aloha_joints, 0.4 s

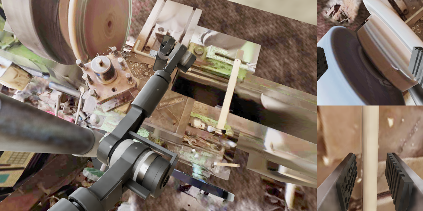R joints -40 108 53 -33 36 63 -107, 587 112 88, 13 42 -90, 67 63 39, 29. L joints 124 -99 -63 -89 -24 -63 -152, 472 399 487, 2 1 -100, 2 -100 -1, 80. Camera 381 -296 771, 13 28 -95, 90 -43 0
[2.168, -1.724, -1.100, -1.550, -0.419, -1.105, -2.647, 1.00, -0.700, 1.880, 0.928, -0.573, 0.628, 1.104, -1.864, 0.36]

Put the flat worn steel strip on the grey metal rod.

[2.167, -1.720, -1.097, -1.552, -0.416, -1.104, -2.643, 1.00, -0.696, 1.867, 0.920, -0.621, 0.632, 1.145, -1.846, 0.38]
